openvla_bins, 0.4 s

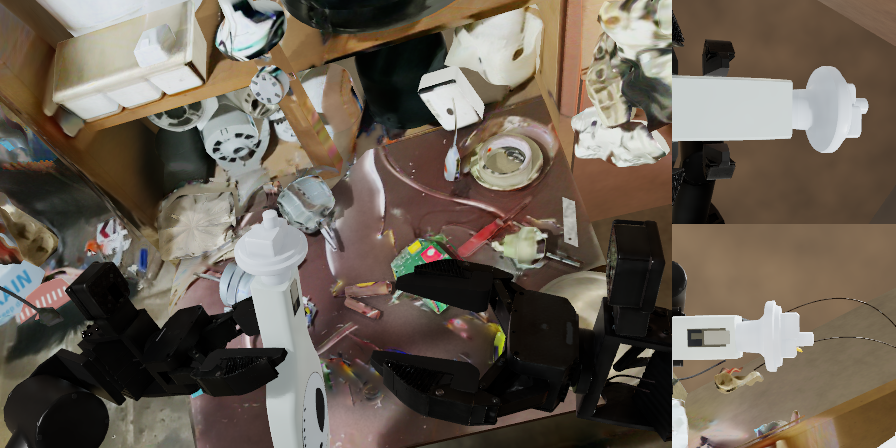R 34 80 503, -95 -16 25, 30 -58 76, 82. L -48 108 558, 84 -22 -49, -29 58 -76, 43. Camera 849, -28 -47 -83

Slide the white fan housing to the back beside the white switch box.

105 124 134 127 135 118 255 128 128 128 128 128 128 0
